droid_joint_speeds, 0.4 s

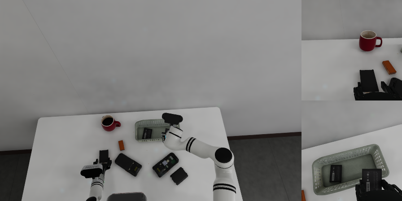R joints 75 88 30 65 69 -61 -105, 476 -132 136, 35 -3 -94, -21 -98 -4, 52. L joints -2 -96 -34 -104 29 57 97, 364 243 64, 74 5 -67, 8 -100 0, 61. Camera 71 -19 1275, 49 -1 -87, -3 -100 0

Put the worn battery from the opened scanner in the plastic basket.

[0.00, 0.04, -0.03, -0.19, -0.03, 0.19, -0.40, 0.34, 0.00, 0.00, 0.00, 0.00, 0.00, 0.00, 0.00, 0.00]
